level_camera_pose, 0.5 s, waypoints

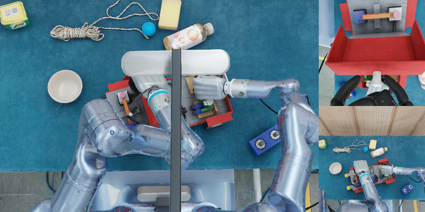R 158 1272 401, 16 96 21, -96 20 -18, 6, tips -26 101 103, -49 107 128, -53 87 95, -55 85 65, -70 83 53. L -31 1057 310, 17 98 -5, -21 9 97, 34, tips 22 98 118, 45 122 139, 38 76 82, 48 75 63, 62 70 51. Camera 1346, 0 97 25, 100 0 0
R540818350516596521404520482006t500500500i500500500m500500500r500500500l500500500 L492764328517598495479509597034t500500500i500500500m500500500r500500500l500500500

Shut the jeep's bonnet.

R540818350516596521404520482000 L496766329517597484476520595032
